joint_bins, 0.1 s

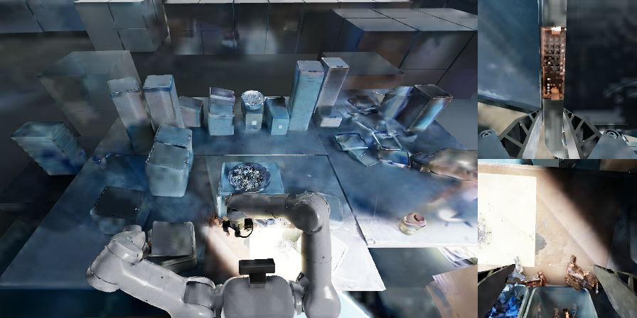R joints 50 -91 -41 -100 40 -22 53, 318 50 284, 0 0 -100, 1 100 0, 82. L joints 109 47 -50 -103 -128 33 -10, 246 517 179, 1 7 -100, 20 -98 -6, 21. Camera -112 60 1269, 69 -3 -72, -5 -100 -1

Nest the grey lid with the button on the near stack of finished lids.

128 128 128 128 128 128 128 255 129 127 128 129 129 128 128 0
